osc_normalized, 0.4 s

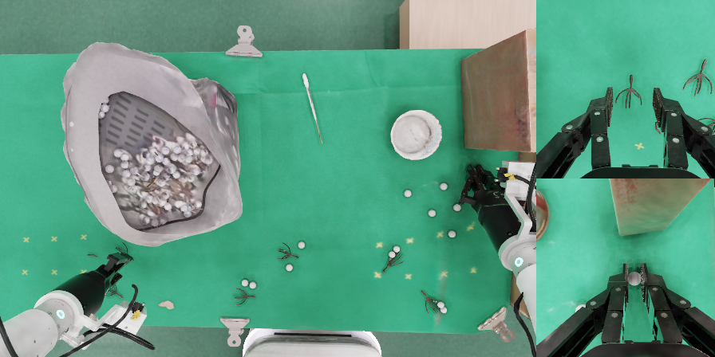R 564 -241 20, 47 -3 -88, -2 -100 2, 13. L 352 476 58, 0 0 -100, -86 51 0, 41. Camera 625 126 889, -10 6 -99, 2 -100 -6

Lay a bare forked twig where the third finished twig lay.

[-0.029, -0.001, 0.089, 0.005, 0.017, -0.002, 1.00, 0.000, 0.000, -0.131, 0.004, 0.000, -0.015, 0.54]
